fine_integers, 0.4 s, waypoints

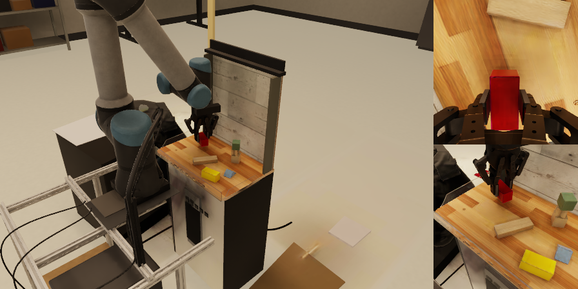R 326 84 51, 0 -1 -100, -95 32 0, 30. Camera -397 -818 713, 57 64 -52, 75 -66 0
32629,8445,5105,18230,-25517,48,2978

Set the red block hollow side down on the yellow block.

29076,-1337,7194,12350,-28822,-11,18
